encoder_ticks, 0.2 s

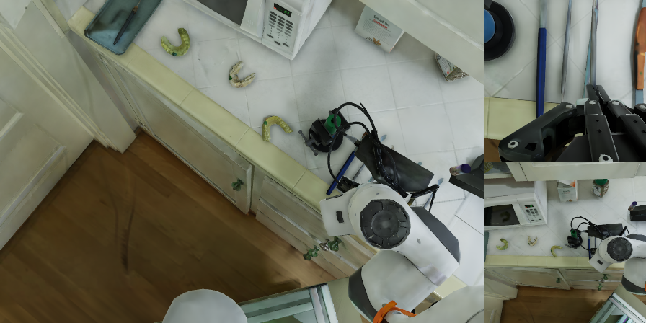R joints -118 42 40 -139 -121 168 -102, 236 -381 53, 26 -22 -94, -72 -70 -3, 5. Camera 109 -94 1107, 23 -5 -97, -23 -97 0
708,2520,2505,471,672,3960,885,5

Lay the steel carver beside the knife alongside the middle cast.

569,2379,2651,316,563,4003,1006,0
